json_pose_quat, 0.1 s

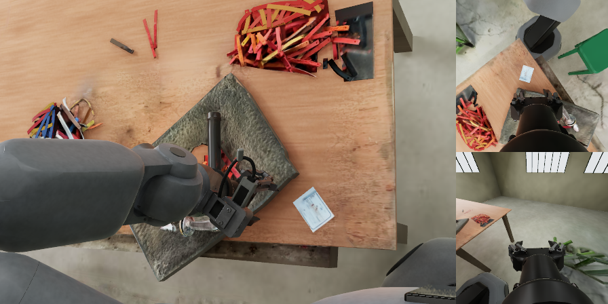R 297 -458 254, 76 28 -59, 37 -93 2, 90. L 214 326 67, 0 -3 -100, -83 56 -2, 61. Camera 145 -39 874, 18 48 -86, 5 -88 -47
{"right": {"position": [0.297, -0.458, 0.254], "rotation": [0.075, -0.874, -0.170, -0.449], "gripper": 0.090}, "left": {"position": [0.214, 0.326, 0.067], "rotation": [0.008, 0.470, -0.882, 0.013], "gripper": 0.061}}

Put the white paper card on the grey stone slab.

{"left": {"position": [0.213, 0.299, 0.055], "rotation": [0.003, 0.410, -0.912, 0.009]}}
